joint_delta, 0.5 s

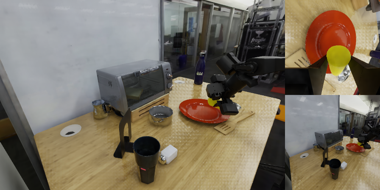R joints -13 111 94 -39 8 -68, 481 -140 113, 52 -27 -81, 62 -53 57, 36. Camera 246 482 423, 71 -57 -42, -64 -77 -3

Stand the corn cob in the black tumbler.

R613506576487474674464
